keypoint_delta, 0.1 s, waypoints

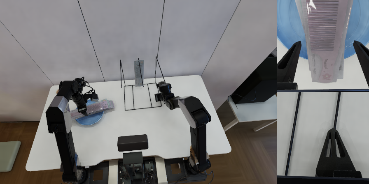R 138 873 570, -18 69 71, 97 0 24, 0. L -353 825 429, 0 100 1, 34 1 -94, 83. Camera 903, -1 83 56, 100 2 0

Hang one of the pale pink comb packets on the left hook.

R500500500500500500500500500 L501501500496501504500500496
